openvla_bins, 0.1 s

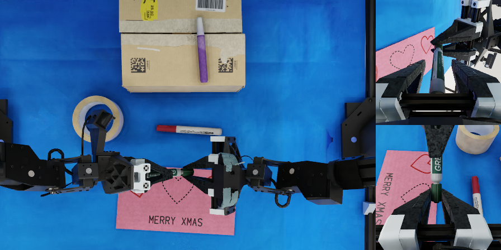R 1 98 764, -87 1 49, 1 -100 3, 13. L -52 94 732, 86 3 52, 52 -2 -86, 40. Camera 851, 2 -3 -100

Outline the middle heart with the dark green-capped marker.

128 128 128 128 128 128 0 128 128 128 128 128 128 0
